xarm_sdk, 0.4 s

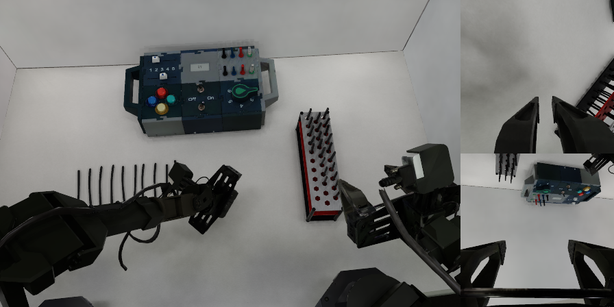R 168 -247 386, 79 22 -57, -23 97 6, 71. L 278 -54 58, 34 -42 -84, 60 -60 54, 13. Camera -31 -39 931, 43 -2 -90, -9 -100 -2
right.set_servo_cartesian([167.7, -247.1, 385.5, 173.9, 55.0, -171.6])
right.set_gripper_position(850)
left.set_servo_cartesian([278.3, -54.3, 58.0, 147.4, 3.0, 43.1])
left.set_gripper_position(157)

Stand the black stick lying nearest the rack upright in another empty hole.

right.set_servo_cartesian([167.6, -247.1, 385.6, 173.9, 55.0, -171.6])
left.set_servo_cartesian([284.0, 0.6, 57.3, 148.4, -14.7, 34.2])
left.set_gripper_position(171)
